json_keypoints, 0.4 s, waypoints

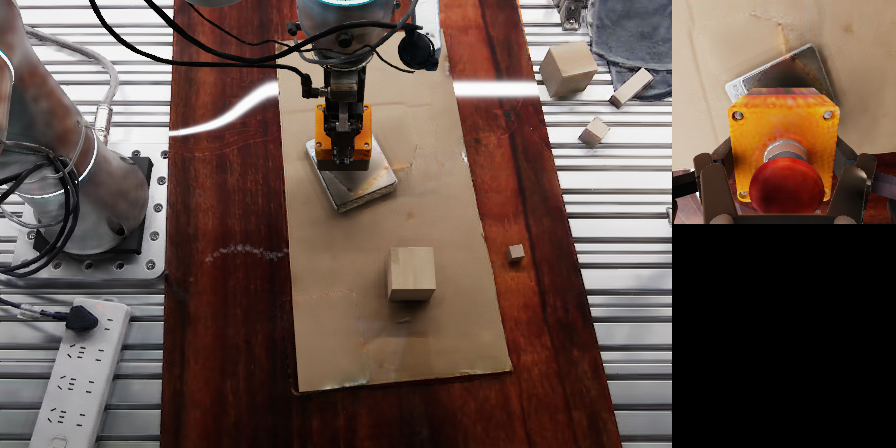R 368 73 112, 0 0 -100, 0 -100 0, 72. Camera 365 -354 843, -1 37 -93, 100 1 0
{"arm": {"points": [367.5, 72.6, 231.7, 367.5, 119.1, 111.8, 367.8, 26.7, 111.6]}}

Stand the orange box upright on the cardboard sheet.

{"arm": {"points": [477.8, -18.5, 247.8, 477.9, 9.3, 128.1, 478.0, -43.2, 127.4]}}
